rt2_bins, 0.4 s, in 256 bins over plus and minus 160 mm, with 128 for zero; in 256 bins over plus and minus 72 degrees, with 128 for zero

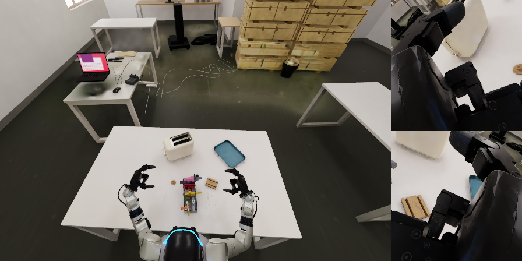R 330 -206 240, 14 99 -3, 95 -12 29, 89, tips -3 30 132, -4 135 128, -40 44 61. L 334 205 242, 13 -98 -11, -93 -9 -36, 88, tips -10 -31 131, -11 -136 134, -41 -42 56. Camera -64 -54 1088, 67 3 -74, 4 -100 0

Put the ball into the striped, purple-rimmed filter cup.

0 128 128 128 128 128 128 1 128 128 128 128 128 128 128 128 128 128 128 128 128 128 128 0 128 128 128 128 128 128 128 128 128
